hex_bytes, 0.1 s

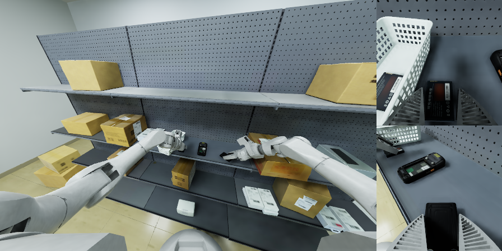R 288 551 583, -46 70 54, 77 2 64, 55. L -48 566 698, 19 71 68, 96 0 -28, 57. Base. Camera 592, 0 46 89, 100 0 0

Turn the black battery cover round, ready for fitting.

8127FE7F78747F878CA15800800800800800800849800800800
